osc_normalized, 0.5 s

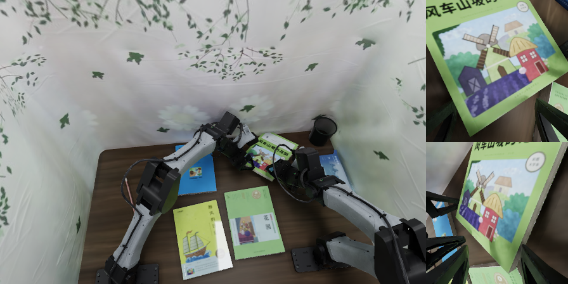R 289 -209 76, 56 41 -72, -34 -68 -65, 54. L 360 -119 55, -10 -62 -78, -87 -32 37, 84. Camera -87 30 919, 53 -3 -85, -9 -100 -2

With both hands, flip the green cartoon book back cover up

[-0.032, -0.076, -0.244, -0.008, 0.015, 0.303, -0.10, -0.143, -0.045, -0.089, -0.086, -0.057, 0.270, -0.69]
